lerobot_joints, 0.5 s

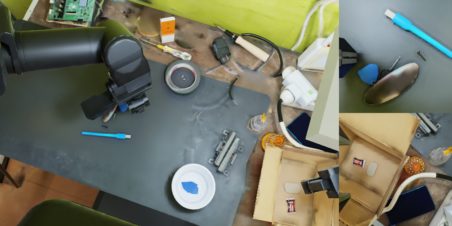R joints -78 -74 82 -115 -114 82 -31, 312 -323 179, 0 1 -100, 61 -79 0, 69. L joints -65 35 -90 -84 -74 -69 -37, 366 158 18, 0 0 -100, 64 77 0, 3. Camera 157 -23 873, 25 10 -96, 36 -93 0
{"right_j1.pos": -77.7, "right_j2.pos": -73.8, "right_j3.pos": 82.4, "right_j4.pos": -115.1, "right_j5.pos": -114.0, "right_j6.pos": 82.4, "right_j7.pos": -31.4, "right_grip.pos": 65, "left_j1.pos": -65.3, "left_j2.pos": 34.7, "left_j3.pos": -89.9, "left_j4.pos": -84.1, "left_j5.pos": -74.4, "left_j6.pos": -68.5, "left_j7.pos": -37.2, "left_grip.pos": 3}

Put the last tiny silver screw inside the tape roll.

{"right_j1.pos": -77.7, "right_j2.pos": -73.8, "right_j3.pos": 82.4, "right_j4.pos": -115.1, "right_j5.pos": -114.0, "right_j6.pos": 82.4, "right_j7.pos": -31.4, "right_grip.pos": 66, "left_j1.pos": -69.7, "left_j2.pos": 36.7, "left_j3.pos": -91.5, "left_j4.pos": -87.9, "left_j5.pos": -66.4, "left_j6.pos": -69.1, "left_j7.pos": -42.0, "left_grip.pos": 0}
